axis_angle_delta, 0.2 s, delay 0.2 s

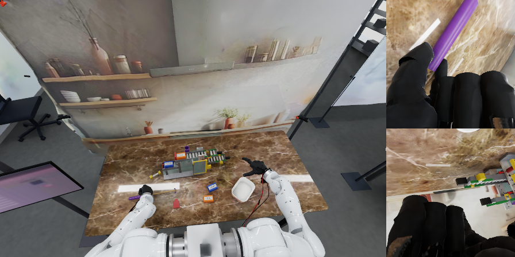R 464 -362 144, 15 80 -58, -98 18 0, 96, tips -48 -73 210, -30 -213 203, -24 -127 100, -12 -129 91, 9 -120 82. L 382 372 11, -4 41 -91, 100 10 0, 18, tips -19 130 201, -11 149 190, -28 125 101, -16 122 93, 2 118 86. Camera -85 28 1237, 66 -3 -75, -7 -100 -2

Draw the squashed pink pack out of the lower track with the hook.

right position: -0.6 3.0 1.2; rotation: -0.50 -0.30 0.81 6.9; gripper: 9.0; thumb: 0.5 -0.3 0.2; index: 0.5 0.4 0.1
left position: 0.0 0.0 1.5; rotation: -0.12 -0.32 -0.94 0.2; gripper: 0.0
